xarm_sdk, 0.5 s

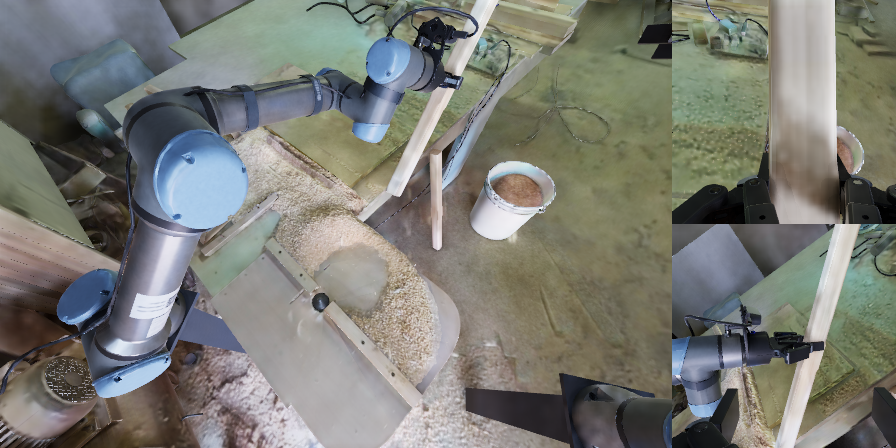R 487 -381 462, 61 72 -34, 53 -68 -50, 87. L 704 -148 259, 68 -49 -55, -51 -85 12, 39. Camera -21 -56 716, 47 21 -86, 22 -97 -11
right.set_servo_cartesian([487.3, -380.8, 462.0, -124.4, -52.9, -11.4])
right.set_gripper_position(843)
left.set_servo_cartesian([704.2, -147.5, 259.4, 167.8, -55.8, -21.0])
left.set_gripper_position(380)

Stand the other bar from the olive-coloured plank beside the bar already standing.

right.set_gripper_position(850)
left.set_servo_cartesian([537.6, -260.0, 320.7, 174.9, -71.3, -43.9])
left.set_gripper_position(198)
